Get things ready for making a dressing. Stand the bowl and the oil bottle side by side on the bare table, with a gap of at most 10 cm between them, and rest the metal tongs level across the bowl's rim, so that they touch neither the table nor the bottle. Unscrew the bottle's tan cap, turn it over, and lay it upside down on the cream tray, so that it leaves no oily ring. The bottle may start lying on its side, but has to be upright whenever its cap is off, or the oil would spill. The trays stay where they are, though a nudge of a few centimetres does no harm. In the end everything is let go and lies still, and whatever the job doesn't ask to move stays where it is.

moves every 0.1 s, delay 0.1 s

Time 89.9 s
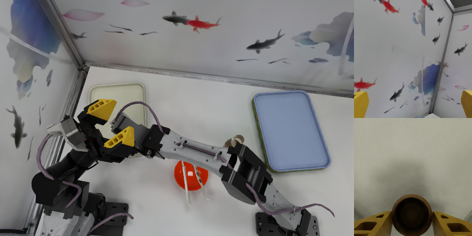C566 R460709321456584532564505577036 L473623307569455556551476417085

R514534499499503492490 L502492496502501502500
R514534499499503492490 L502491496503501502500
R514534499499503492490 L501490495504501502500
R514533499499503492490 L501490495503501502500
R514533499499503492490 L501490495503501502500
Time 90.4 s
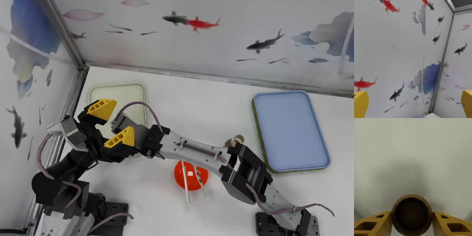C566 R461710321456584532564504576036 L473623307569455556551475418085

R512529499499502493490 L502491495503501502500
R509523499499502494490 L502491495503501502500
R509520500500502495490 L501491496503501502500
R508520500500502495490 L501491496503501502500
R508520500500502495490 L501491495503501502500
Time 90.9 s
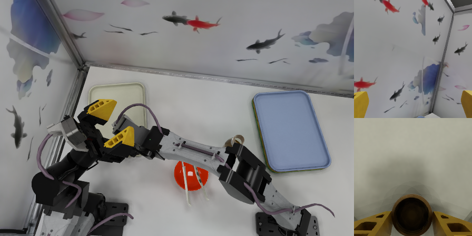C566 R462713321458585532565503576036 L473623307569455556551475418085

R508520499499502495490 L502491495503502502500
R508520499499502495490 L502491495503502502500
R508520499499502495490 L502491495503502502500
R508519499499502495490 L502492496503501502500
R508520499499502495490 L502492496503501502500
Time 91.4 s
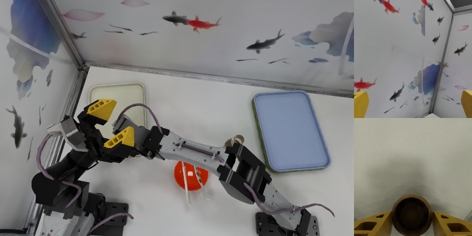C566 R462713321459585532565503576036 L473623307569455556551475417085

R508519499499502495490 L502492496502501502500
R508519499499502495490 L501492496502501502500
R508519499499502495490 L501491496503501502500
R508519499499502495490 L501491496503501502500
R508519499499502495490 L502491495503501502500
R507517499499502496490 L502491495503502502500
R506512499499501497490 L502491495503501502500
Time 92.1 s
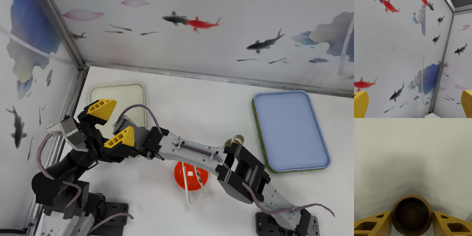C566 R463716321461586532565502576036 L473623307569455556551475418085

R504506499 L502491496503501502500
R503505499 L502491496503501502500
R503505499 L501491496503501502500
R503505499 L501491496503501502500
R503506499 L502491496503501502500
R503508499 L502491495503502502500
R503509499 L501491496503501502500
R504511499 L502491496503501502500
R503512499 L502492496502502502500
R500500500500500500490 L502492496502501502500
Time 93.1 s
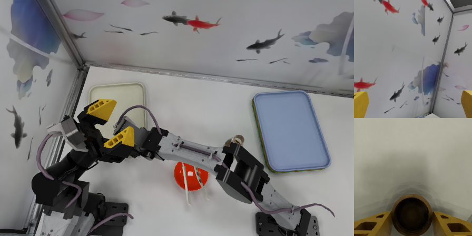C566 R463717321461586532565501576036 L473623307569455556551476417085

L502492496502501502500
L502491496503501502500
L501490495503501502500
L501491496503501502500
R500500500500500500528 L501491495503501502500
R500500500500500500528 L502491495503501502500
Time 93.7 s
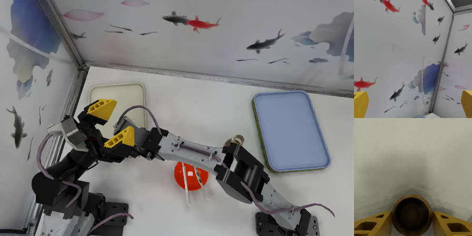C566 R463717321461586532565501576037 L473623307569455556551475418085

R500500500500500500523 L502491495503502502500
L501491495503501502500
L502491495503501502500
L502491495503501502500
R500496501 L501491496503501502500
R500492500 L501491496503501502500
R499481500 L501491496503501502500
R499469501 L502491495503502502500
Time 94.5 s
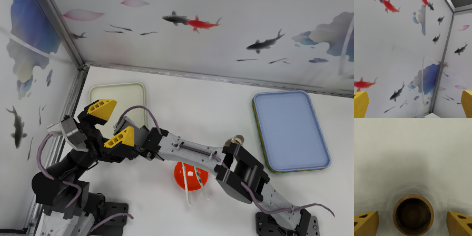C566 R464717320463587532565500576062 L473623307569455556551475418085

R499455500501500503500 L502491495503502502500
R498443500502500506500 L502491495503502502500
R503438498503500508500 L502492496503501502500
R505431496504500510500 L502492496502501502500
R503439497504500510500 L502492496502501502500
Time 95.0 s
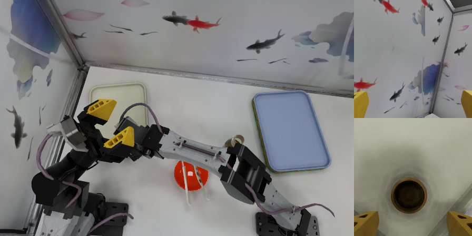C566 R468711319467590529565499576062 L473623307569455556551476417085

R501457498503500507500 L501491496503501502500
R500476499501500504500 L501490495503501502500
R501484498 L501491496503501502500
R499483499501500504500 L502491495503501502500
R499483499501500504500 L502491495503502502500
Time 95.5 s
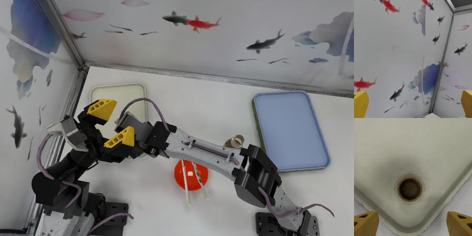C566 R468702318464588531565500576062 L473623307569455556551475418085

R499483499501500504500 L502491495503501502500
R498481500501500504500 L502491495503501502500
R498481500501500504500 L501491496503501502500
R498481500502500504500 L501491496503501502500
R498481500502500504500 L502491496503501502500
R498481500501500504500 L502491495503502502500
R498481500501500504500 L501491496503501502500
R498481500502500504500 L502491496503501502500
R498481500502500504500 L502491495503501502500
R498481500501500504500 L502491496503501502500
R498481500501500504500 L501491496503501502500
R498481500502500504500 L501491496503501502500
R498481500502500504500 L502491496503501502500
R498481500501500504500 L502491496503501502500
R498481500501500504500 L502491496503501502500
R498481500502500504500 L501491496503501502500
R498481500502500504500 L501491496503501502500
R498481500501500504500 L501492496502501502500
R498481500501500504500 L502492496502502502500
R498481500502500504500 L502491495503502502500
R498481500502500504500 L502491495503502502500
R498481500501500504500 L502492496503501502500
R498481500501500504500 L502492496502501503500
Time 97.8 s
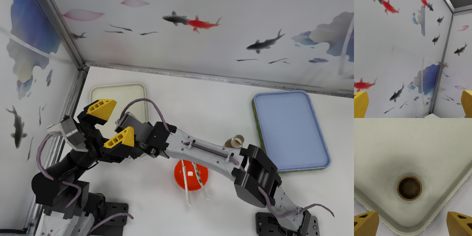C566 R469703318464588531565500576062 L473623307569455556551476417085

R498481500502500504500 L502492496502501502500
R498481500502500504500 L502491496503501502500
R498481500501500504500 L501490495503501502500
R498481500501500504500 L501490495503501502500
R497480500502500504500 L501490495503501502500
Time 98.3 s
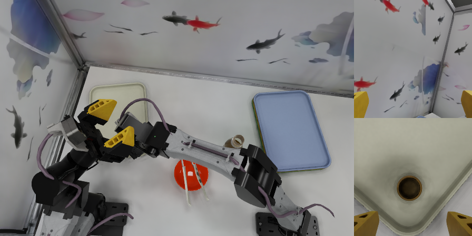C566 R469703318464588531565500576062 L473623307569455556551475418085

R498481500502500504500 L502490495503501502500
